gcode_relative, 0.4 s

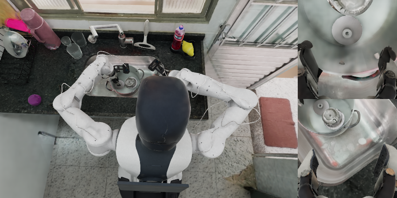R 434 3 105, 43 60 -67, 82 -58 0, 91. L 458 271 -56, 5 -20 -98, -97 -25 0, 93. Camera -34 24 1074, 29 1 -96, 4 -100 0

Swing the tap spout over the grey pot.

T2 G91 G1 X8.3 Y51.8 Z99.0 A-9.6 B-9.0 C12.8 S93.9
